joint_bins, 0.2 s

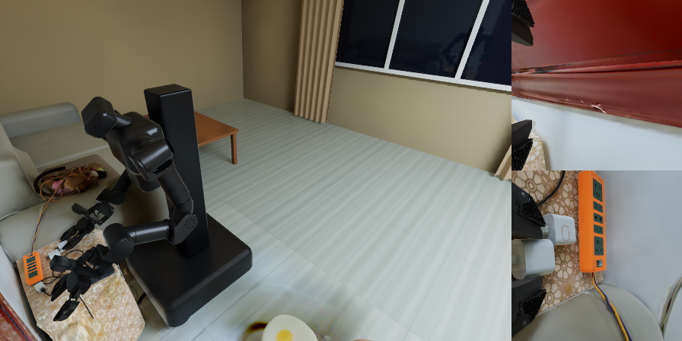R joints 27 -21 15 -97 -21 -6 -21, 372 -262 22, 90 -7 -43, -8 -100 0, 46. L joints 9 11 1 -124 10 55 -3, 485 231 140, 80 -11 -59, -13 -99 0, 82. Camera 359 1141 1065, -60 -61 -52, -72 70 0

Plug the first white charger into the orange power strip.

132 121 126 106 121 151 122 0 128 128 128 128 128 128 128 255
